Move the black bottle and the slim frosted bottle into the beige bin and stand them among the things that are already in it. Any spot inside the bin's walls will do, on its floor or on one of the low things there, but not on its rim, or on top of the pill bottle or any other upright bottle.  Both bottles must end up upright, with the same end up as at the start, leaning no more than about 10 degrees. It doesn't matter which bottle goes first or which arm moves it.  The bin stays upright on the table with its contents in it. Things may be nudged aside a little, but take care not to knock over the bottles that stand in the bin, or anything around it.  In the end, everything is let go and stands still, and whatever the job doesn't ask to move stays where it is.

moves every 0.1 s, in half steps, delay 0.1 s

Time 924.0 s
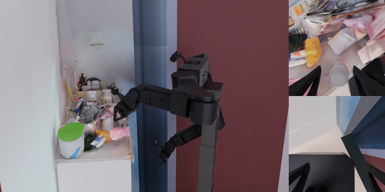C520 R528798744456589515533500594099e615715738 L472660611449581530550500587057e560614551

hold
hold
hold
L501498502500500500460
L501498502500500500460
L501498502500500500460
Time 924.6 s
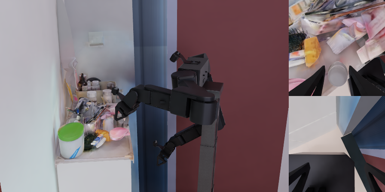C520 R528798744456589515533500594099e615715738 L473660612449581530550500586026e560613551

L500500500500500500475
L500500500500500500475
L500500500500500500475
L500488500
L500476500
L498440501
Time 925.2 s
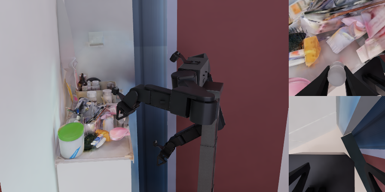C520 R528798744456589515533500594099e615715738 L473659612450582529550500586025e559614551

L494408500
L483374500501500510490
L482360502503500509490
L465388544504498511490e416502496
L453426589504498511490e358502501
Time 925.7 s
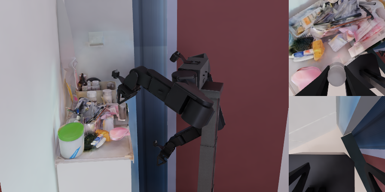C520 R528798744456589515533500594099e615715738 L471633615448581527546500589025e545618553

L460474627501508502490
L466486643501514504490
L467488643501512504490
L467488643503512503490
L463484630497504503490e358428597
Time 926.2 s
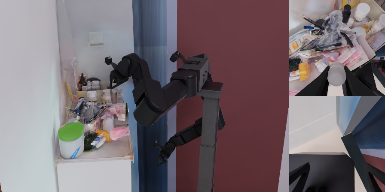C520 R528798744456589515533500594099e615715738 L461630647448580529548499588025e504617566

L464492638497506499490
L449490626498498501490
L440490619500490500490
L435490616500484500490e422428634
L433488617498484501490e438428636
